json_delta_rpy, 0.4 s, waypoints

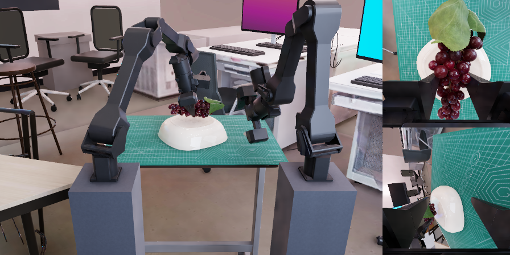R 361 -127 96, 76 26 -59, -56 -19 -81, 86. L 452 41 103, 11 -24 -97, -99 0 -11, 40. Camera -744 51 509, 93 0 -37, 0 -100 0

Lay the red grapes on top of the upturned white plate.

{"right": {"position": {"x": -0.2, "y": -0.1, "z": -0.2}, "rotation": {"roll": 0.0, "pitch": 0.1, "yaw": 0.0}}, "left": {"position": {"x": 0.8, "y": -0.1, "z": -7.6}, "rotation": {"roll": -0.1, "pitch": 0.0, "yaw": 0.1}, "grip": 0.34}}
